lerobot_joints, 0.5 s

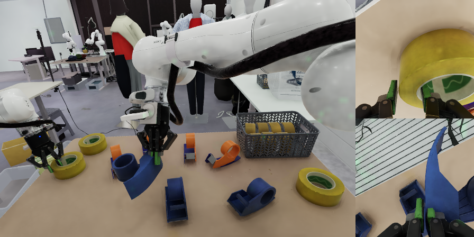R joints 27 24 16 -82 19 84 -115, 373 47 198, -55 8 -83, 34 93 -13, 4. L joints -1 20 20 -109 -22 109 -30, 536 508 48, -19 -32 -93, 86 -52 0, 29. Camera -93 -56 569, 89 5 -45, 2 -100 -7
{"right_j1.pos": 26.8, "right_j2.pos": 24.5, "right_j3.pos": 16.3, "right_j4.pos": -82.4, "right_j5.pos": 19.5, "right_j6.pos": 84.3, "right_j7.pos": -114.7, "right_grip.pos": 5, "left_j1.pos": -0.7, "left_j2.pos": 20.1, "left_j3.pos": 19.7, "left_j4.pos": -109.1, "left_j5.pos": -22.2, "left_j6.pos": 109.1, "left_j7.pos": -29.6, "left_grip.pos": 36}

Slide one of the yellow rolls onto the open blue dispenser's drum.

{"right_j1.pos": 26.8, "right_j2.pos": 24.5, "right_j3.pos": 16.3, "right_j4.pos": -82.3, "right_j5.pos": 19.5, "right_j6.pos": 84.3, "right_j7.pos": -114.7, "right_grip.pos": 0, "left_j1.pos": -2.9, "left_j2.pos": 10.1, "left_j3.pos": 18.8, "left_j4.pos": -110.0, "left_j5.pos": -16.0, "left_j6.pos": 102.6, "left_j7.pos": -27.1, "left_grip.pos": 0}
